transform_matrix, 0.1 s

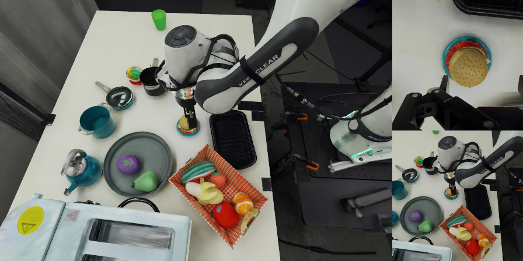R 595 -38 114, -2 -2 -100, -27 96 -1, 87. Camera 551 340 746, 2 -45 -89, -100 -5 0
matrix: -0.963 -0.270 -0.022 0.595 -0.270 0.963 -0.022 -0.038 0.027 -0.015 -1.000 0.114; gripper: 0.087

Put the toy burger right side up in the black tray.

matrix: -0.961 -0.278 -0.004 0.609 -0.278 0.961 -0.002 -0.039 0.004 -0.001 -1.000 0.108
